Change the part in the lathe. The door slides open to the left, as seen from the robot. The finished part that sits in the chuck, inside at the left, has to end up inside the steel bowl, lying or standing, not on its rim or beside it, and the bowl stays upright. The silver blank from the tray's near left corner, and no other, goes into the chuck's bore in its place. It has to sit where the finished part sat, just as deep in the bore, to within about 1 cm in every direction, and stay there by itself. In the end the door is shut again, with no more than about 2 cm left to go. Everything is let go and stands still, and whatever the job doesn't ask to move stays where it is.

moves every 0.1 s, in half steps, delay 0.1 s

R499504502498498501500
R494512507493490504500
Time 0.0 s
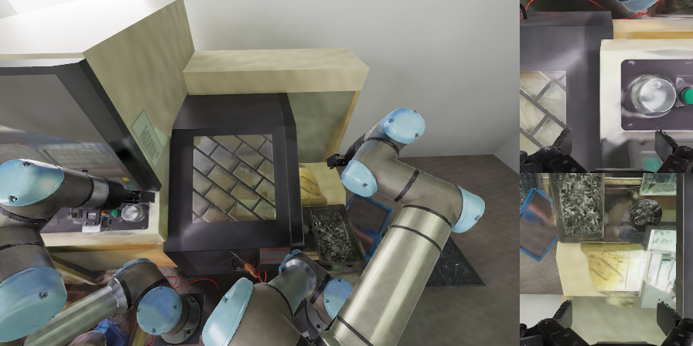C548 R574631374500588548400502497088 L404630339500587549400501498088

R486526513483478510500
R479538517475464516500
R472548522467454523500
R463554522464444528500
R455556523462438534500
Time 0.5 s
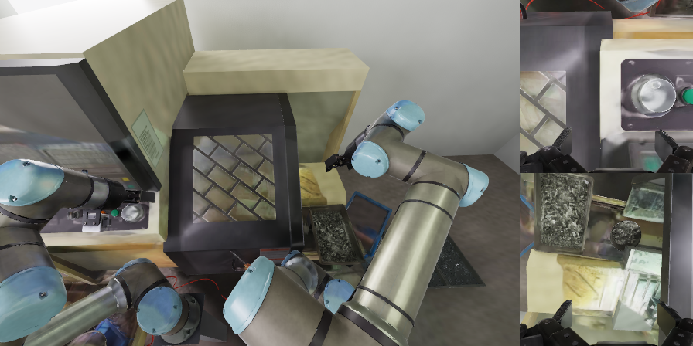C548 R569640378477594526406485471088 L404630339500587549400501498088

R449556520462434542500
R446552519465434549500
R444546518466436553500
R444538518471438557500
R446532519472444559500
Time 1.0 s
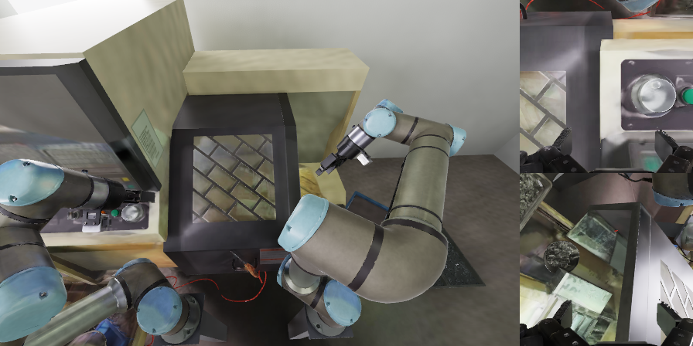C548 R556651382442579480443443440088 L404630339500587549400501498088

R450526518474450559500
R454520519478460554500
R462514521481468549500
R468510519485476542500
R477508517487484534500
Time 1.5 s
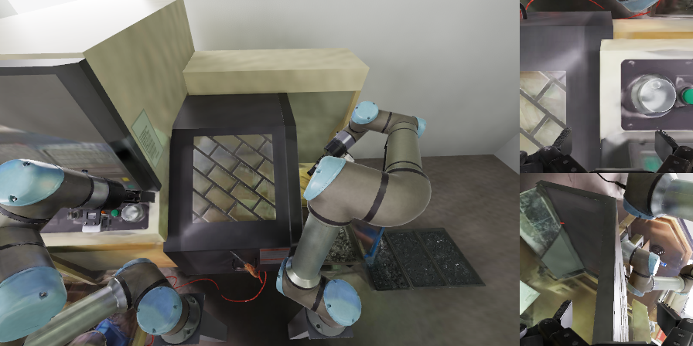C548 R547655386427544448492419442088 L404630339500587549400501498088

R485506511493490521500
R494504507497496510500
hold
hold
hold
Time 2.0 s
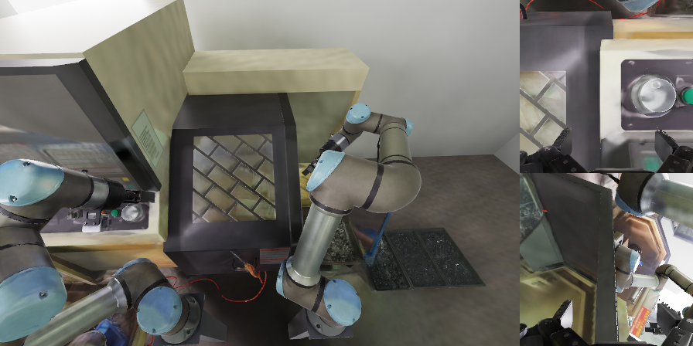C548 R545656387425536444502417444088 L404630339500587549400501498088

hold
R491504494500500500467
R483510487500500500467
R474512481500500500468
R473512483500500500484
R473510483
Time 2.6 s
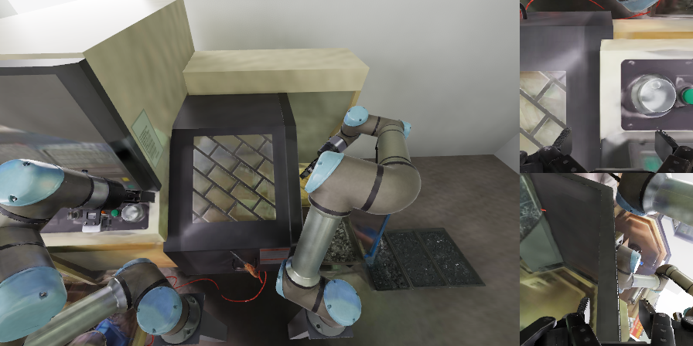C548 R542658385425536444502417444055 L404630339500587549400501498088

R473510483
R479506486
R483506487
R484506490
R486506490500500500476
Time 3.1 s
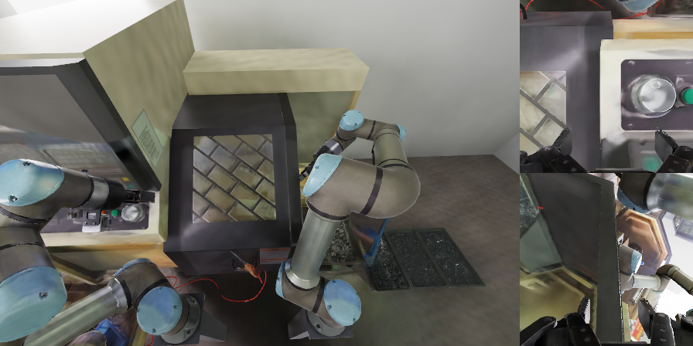C548 R538660382425536444502417444054 L404630339500587549400501498088

R489504493500500500476
R495500497500500500463
R495500497501500498479
R497498497501500498480
R497498497500500500493
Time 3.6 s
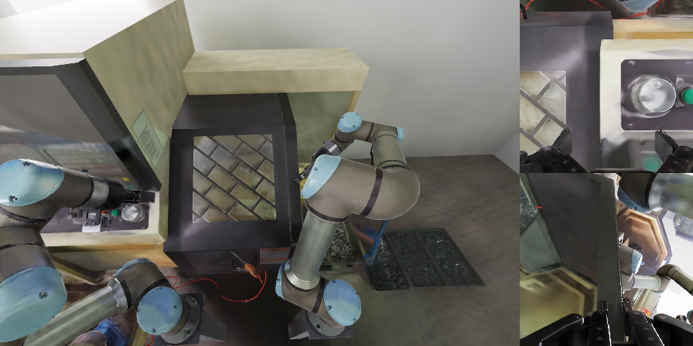C548 R536661381425536444502417444016 L404630339500587549400501498088

R499498498500500500490
R498500499500500500495
R498502499500500500490
R498502499500500500493
R494502500500500500493
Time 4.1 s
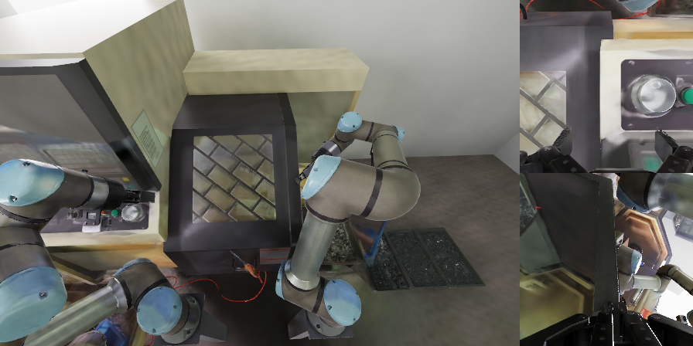C548 R536660380425536444502417444008 L404630339500587549400501498088

R488502499500500500493
R477502500
R469502500
R465502499
R465502499
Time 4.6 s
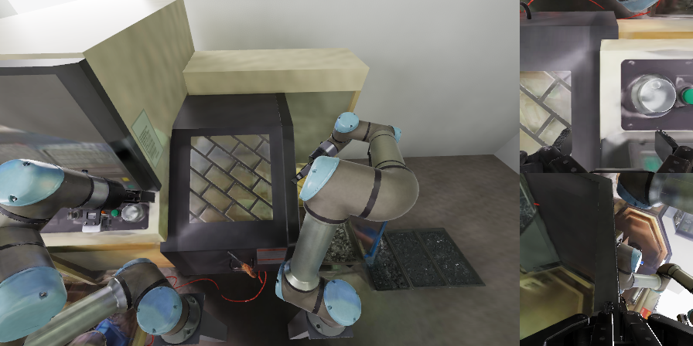C548 R531660380425535444502417445008 L404630339500587549400501498088

R467502500
R465502499
R465502499
R465502499
R467502500
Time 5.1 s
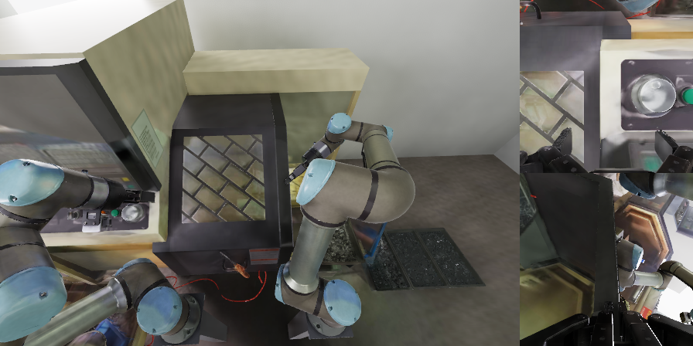C548 R524660380425535444502417445008 L404630339500587549400501498088

R465502499
R465502499
R465502499
R465502499
R465502499
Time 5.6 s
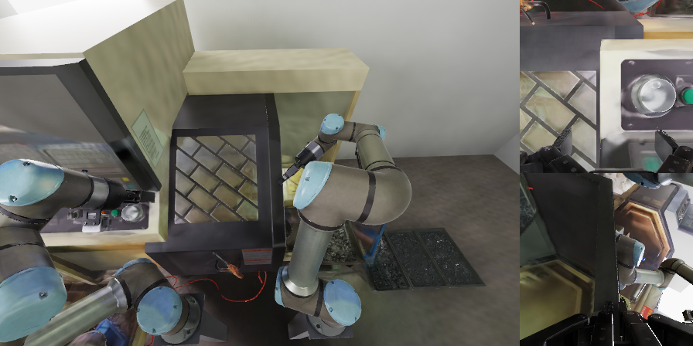C548 R516660380425535444502417445008 L404630339500587549400501498088

R465502499
R465502499
R465502499
R465502499
R467502500
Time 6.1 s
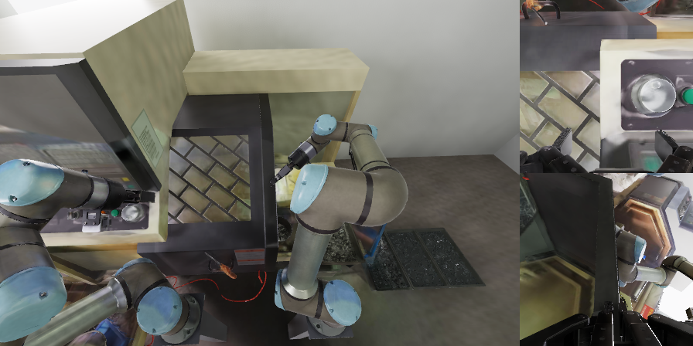C548 R509660379425535444502417445008 L404630339500587549400501498088

R465502499
R467502500
R465502499
R467502500
R465502499
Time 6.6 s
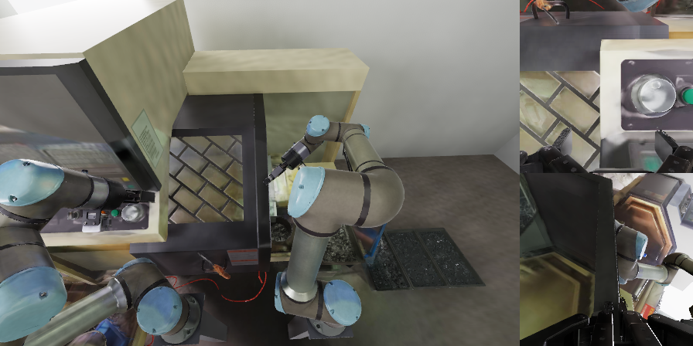C548 R502660379425535444502417445008 L404630339500587549400501498088

R465502499
R465502499
R465502499
R465502499
R465502499
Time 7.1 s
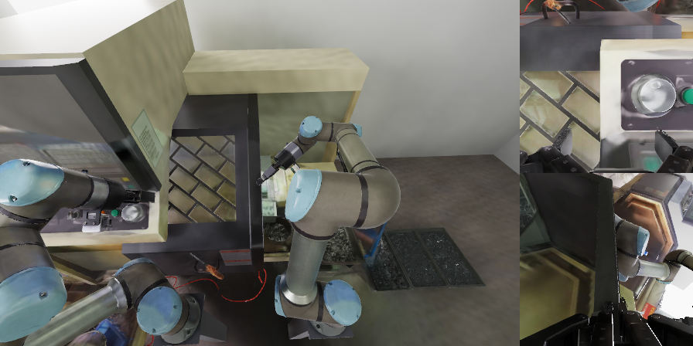C548 R494660379425535444502417445008 L404630339500587549400501498088

R466502497
R468502498
R466502497
R466502497
R465502499
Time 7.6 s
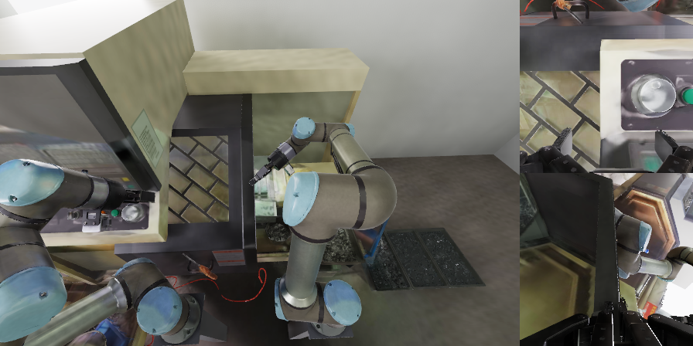C548 R487660379425536444502417444008 L404630339500587549400501498088

R466500497
R466500497
R466502497
R466502497
R466500497
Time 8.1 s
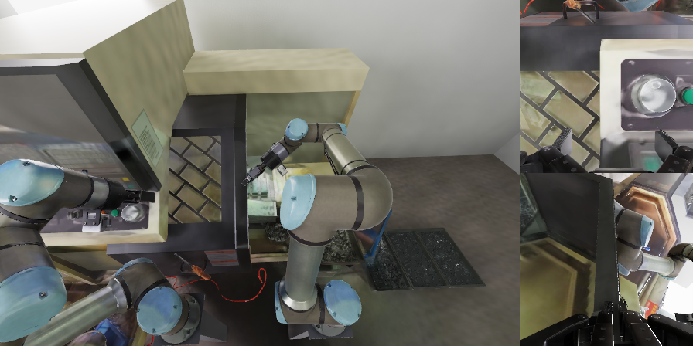C548 R479660379425536444502417444008 L404630339500587549400501498088

R466500497
R466500497
R466500497
R466500497
R464500497
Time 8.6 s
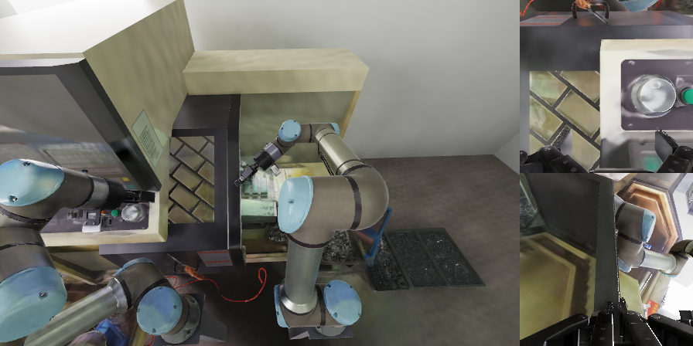C548 R473660378425536444502417444008 L404630339500587549400501498088

R466500497
R466500497
R466500497
R464500497
R464500497
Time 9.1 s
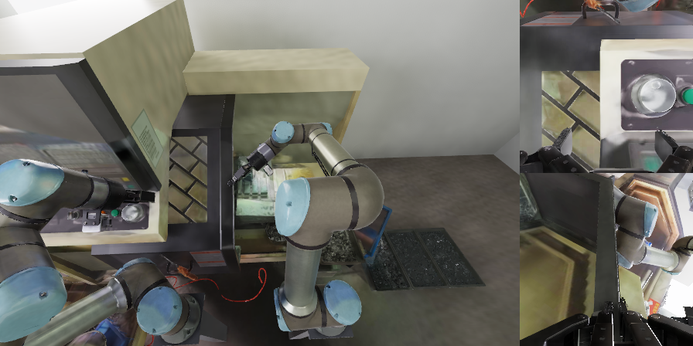C548 R464660378425536444502417444008 L404630339500587549400501498088

R466500497
R466500497
R466500497
R466500497
R466500497
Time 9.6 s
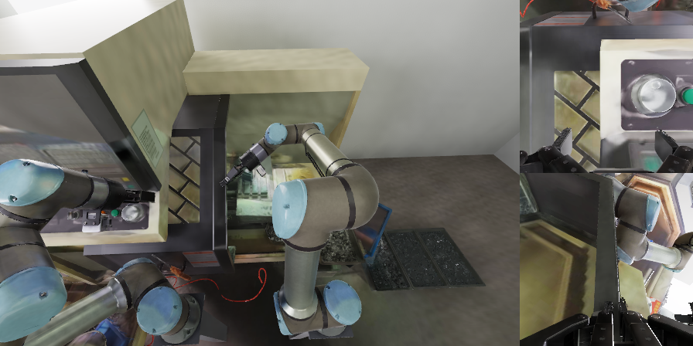C548 R458660378425536444502417444008 L404630339500587549400501498088

R466500497
R464500497
R464500497
R464500497
R466500497
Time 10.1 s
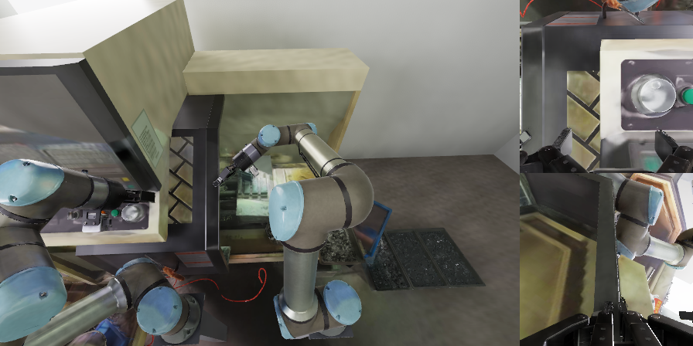C548 R450661378425536444502417444008 L404630339500587549400501498088

R464500497
R466500497
R468500498
R472500497
R478500498
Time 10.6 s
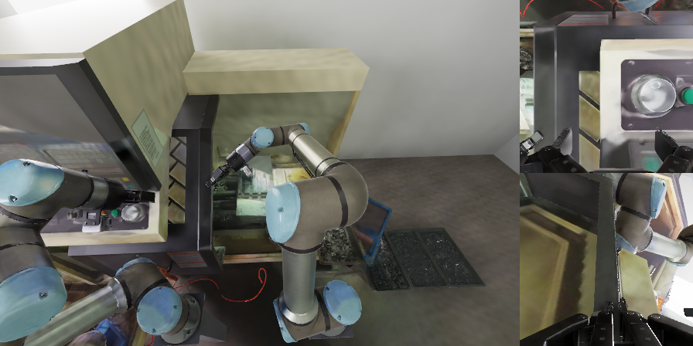C548 R443661377425536444502417444008 L404630339500587549400501498088

R482500497
R490500497500500500540
R494500498500500500540
R496500499500500500540
R496500499500500500530
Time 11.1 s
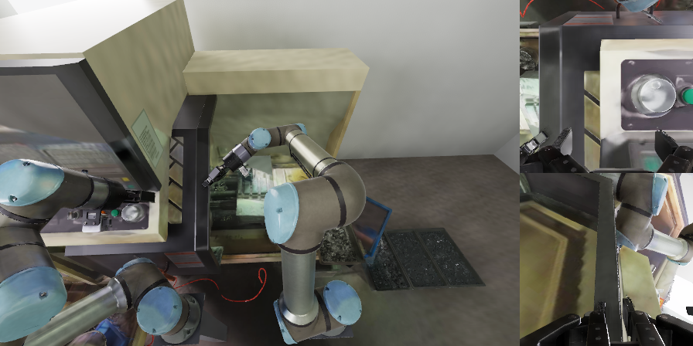C548 R441661377425536444502417444027 L404630339500587549400501498088

R507498506500500500518
R517494513500500500505
R526492519
R524492519
R522492518
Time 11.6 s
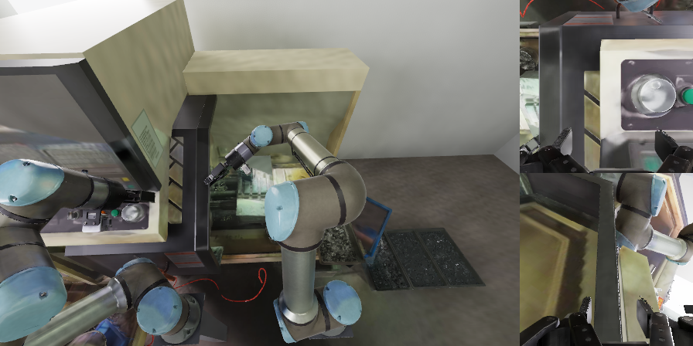C548 R443660379425536444502417444051 L404630339500587549400501498088

R521494516
R519494515
R517496513
R515494512
R514496510
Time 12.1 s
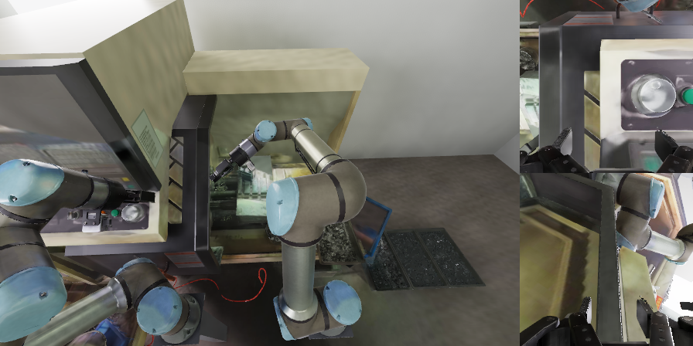C548 R448658383425536444502417444051 L404630339500587549400501498088

R512496509
R512490511
R515482514
R518478517
R518478517
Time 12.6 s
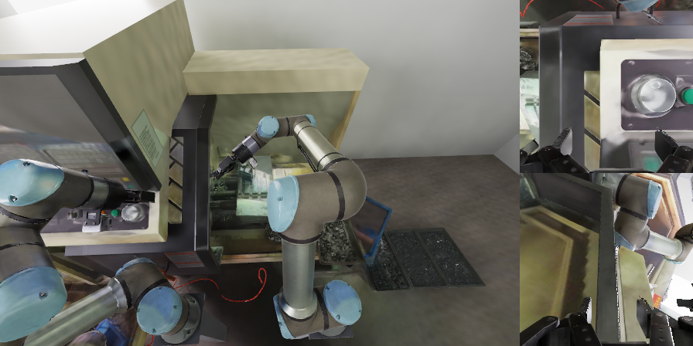C548 R451655386425536444502417444051 L404630339500587549400501498088

R512488511
R505494505
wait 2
R499504504
R496516514504498499500
R493534527511496497500
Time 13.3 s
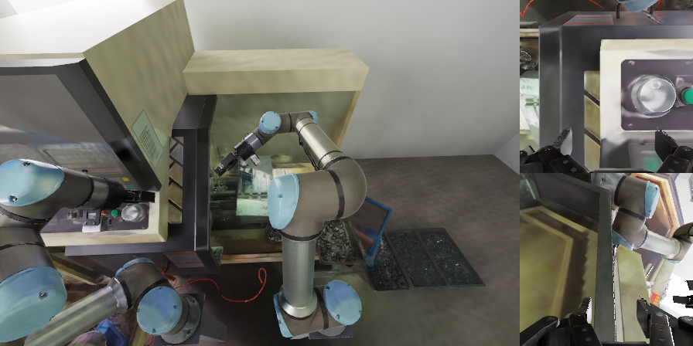C548 R453654388425536444502417444051 L404630339500587549400501498088

R491552543520492495500
R487568557524490494500
R483582572528490495500
R478592583533490494500
R476602593537490493500
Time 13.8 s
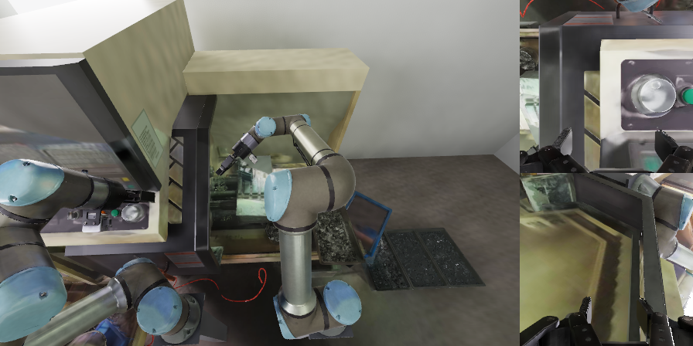C548 R450668400430548447503428431051 L404630339500587549400501498088

R472606602542490490500
R470610608542492490500
R467610613544492491500
R464610615543494493500
R463604612543494493500
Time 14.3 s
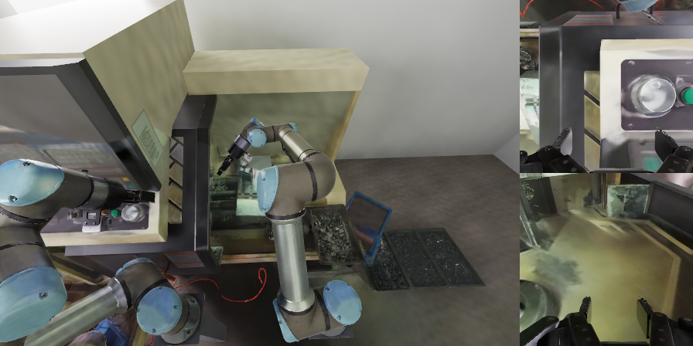C548 R443694426438570464505457410051 L404630339500587549400501498088

R462596608541498492500
R463586604541498492500
R463576594538500495500
R466564584534500496500
R469554571530502497500
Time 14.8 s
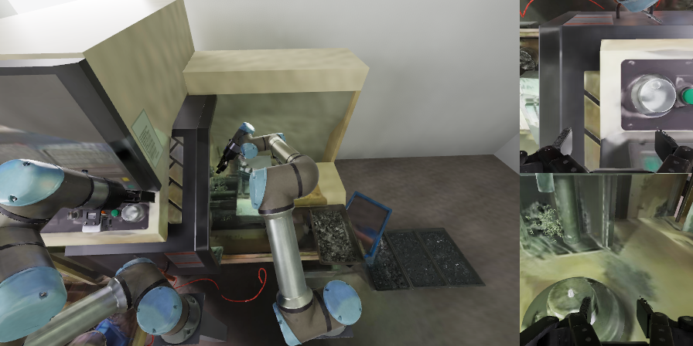C548 R435714449442580487504487401051 L404630339500587549400501498088

R475542558523502498500
R481532541519500499500
R488520524511500499500
R493508511
hold
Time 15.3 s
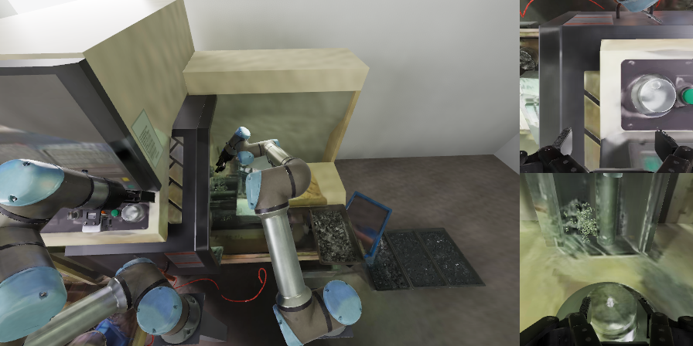C548 R432720458443582498504500400051 L404630339500587549400501498088

hold
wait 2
R499506498501500496500
R497516495507500487500
R497528495515502473500
R497532495522504462500
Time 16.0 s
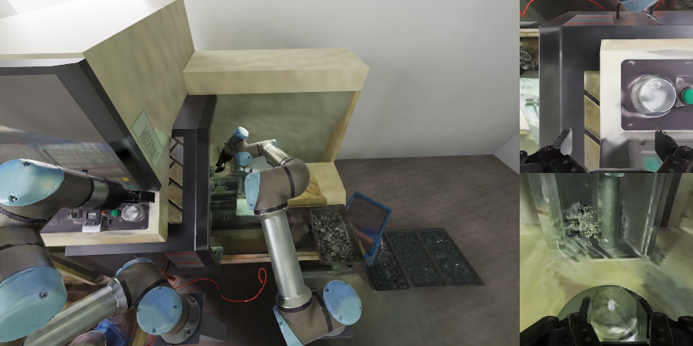C548 R431722458447585500503502400051 L404630339500587549400501498088

R501524498528506456500
R502512501532506455500
R503500503534508455500
R503486503533508461500
R503480503528508470500
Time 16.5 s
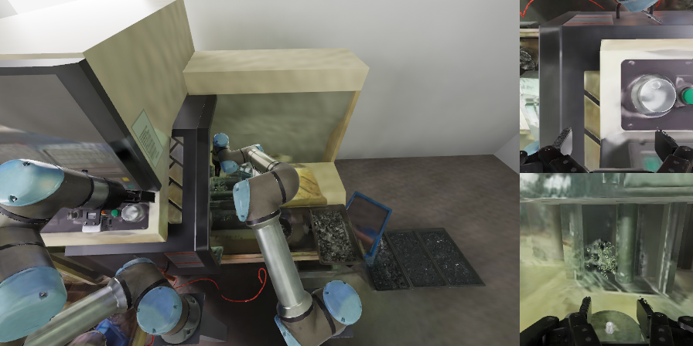C548 R432727458479595523503524403051 L404630339500587549400501498088

R501482502519506482500
R499488502510502492500
R500492500
R500494500
R500494500
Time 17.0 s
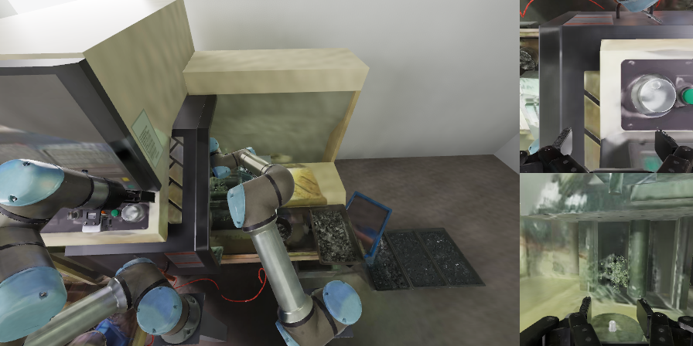C548 R432725458490594533504534406051 L404630339500587549400501498088

R500494500
R500494500
R500496500
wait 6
R491504502500500500472
R485510502500500500472
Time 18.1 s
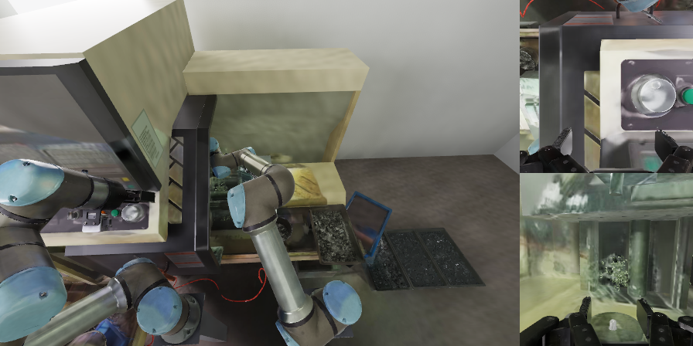C548 R432724458490594534504534406050 L404630339500587549400501498088

R480514505500500500473
R489516501498502499490
R491512502
R494512500
R491512502
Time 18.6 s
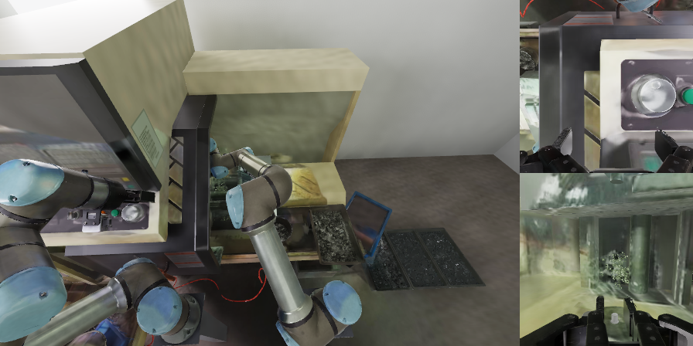C548 R429726459490594534503534406023 L404630339500587549400501498088

R494512500
R496508501500500500477
R500508500500500500477
R500506500500500500478
R500506500498500499492
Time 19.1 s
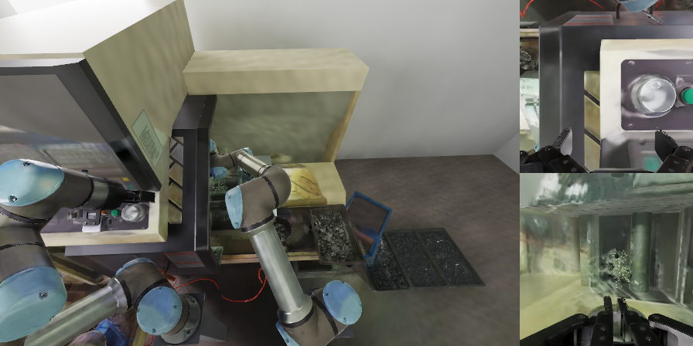C548 R428727459490593534503535406008 L404630339500587549400501498088

R500506500498500499492
R500506500500500500492
R500506500
R500506500
hold
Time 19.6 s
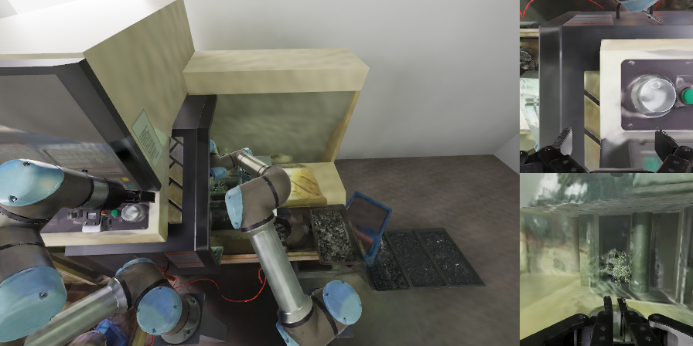C548 R428727459490593534503535406008 L404630339500587549400501498088

hold
R500504500
R502504501
R504504499
R504504499
R506504500
R508504500
R511504499
R513504499
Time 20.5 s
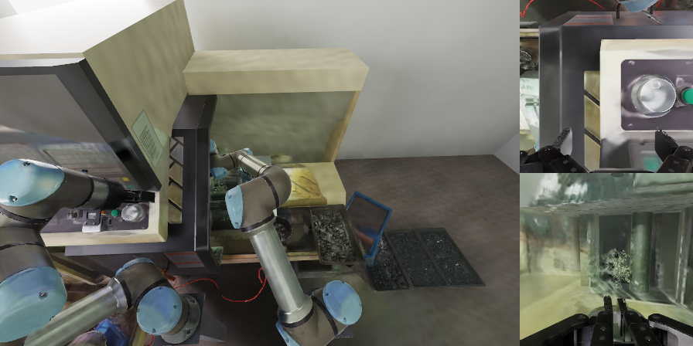C548 R428727459490593534503535406008 L404630339500587549400501498088

R513504499
R513502499
R513502499
R513502499
R511502499
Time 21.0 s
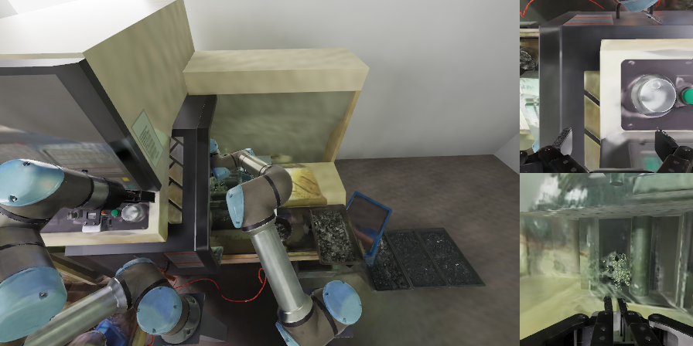C548 R430727459490593534503535406008 L404630339500587549400501498088

R511502499
R508502500
R508502500
R508502500
R509502498
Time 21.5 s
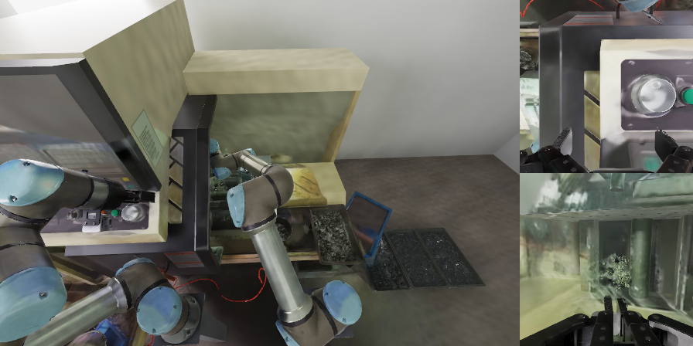C548 R432727459490593534503535406008 L404630339500587549400501498088

R511494499
R515484500
R512484501
R506492500
hold
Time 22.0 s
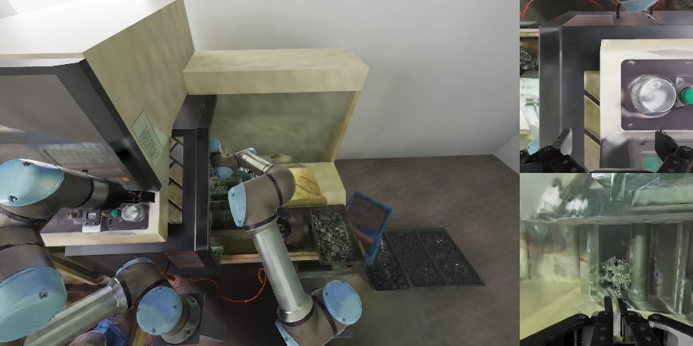C548 R434726459490594534503534406008 L404630339500587549400501498088

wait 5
R510496501
R539486500496500499493
R584472495495502497493
R630460486491504496493
R664452472491504496493
R691446455488504497493
